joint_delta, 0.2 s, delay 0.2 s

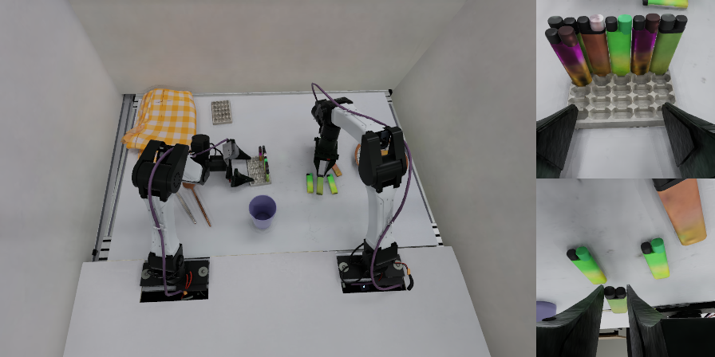R joints 15 126 102 -76 -4 28, 328 -183 48, -21 3 -98, -21 -98 1, 22. L joints -12 122 48 45 70 28, 362 74 27, 10 -98 -17, -99 -10 0, 90. Camera -153 38 917, 47 -3 -88, -4 -100 2

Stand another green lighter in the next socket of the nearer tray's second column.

R500467511483500501486 L497501498474484513499
